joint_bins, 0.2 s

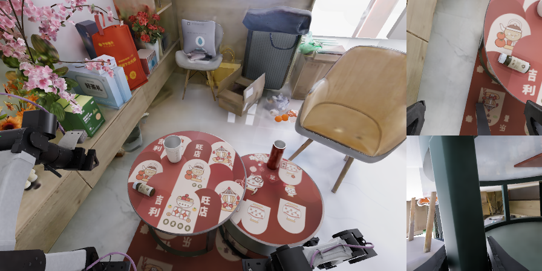R joints -78 194 102 9 -69 101, 227 -608 -307, 92 16 -35, -15 99 6, 28. L joints 12 75 90 -80 6 12, 274 349 291, 42 -2 -91, -3 -100 1, 90. Camera -98 -53 813, 69 -2 -72, -2 -100 1

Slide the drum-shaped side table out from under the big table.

126 130 133 126 126 127 0 128 128 128 128 128 128 255
